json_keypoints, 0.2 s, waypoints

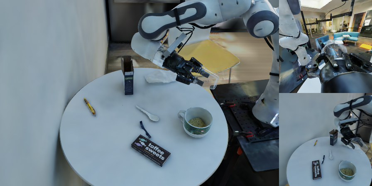R 440 55 238, -72 68 -16, 70 71 -9, 51. Camera 847 787 922, -14 -71 -69, -98 18 1
{"arm": {"points": [525.5, -26.2, 256.9, 415.1, 30.4, 240.7, 464.2, 80.6, 234.5]}}

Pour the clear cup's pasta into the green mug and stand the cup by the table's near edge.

{"arm": {"points": [501.6, -67.2, 258.1, 398.1, -4.2, 226.9, 451.8, 41.3, 220.6]}}
